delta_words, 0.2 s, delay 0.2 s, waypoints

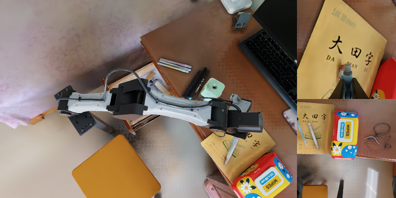R 320 455 -190, 41 86 31, 62 -1 -78, 98. L 340 712 83, 62 79 -3, 72 -57 -40, 9. Camera 786, 0 96 26, 100 0 0

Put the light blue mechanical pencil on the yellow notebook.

R right 0 open 1 L left 6 down 46 tipaway 1 cw 1 tipleft 3 close 9
